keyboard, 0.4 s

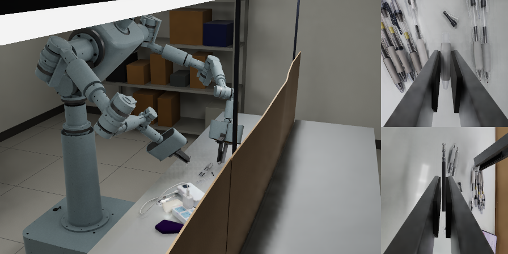R -19 788 1747, 63 68 39, 77 -63 -14, 4. L 140 819 1806, -17 94 -29, -86 0 50, 11. Camera 867, 0 34 94, 100 0 0

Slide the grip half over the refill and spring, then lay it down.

R> x4 L> a50 w23 i5 q8 j14 x6
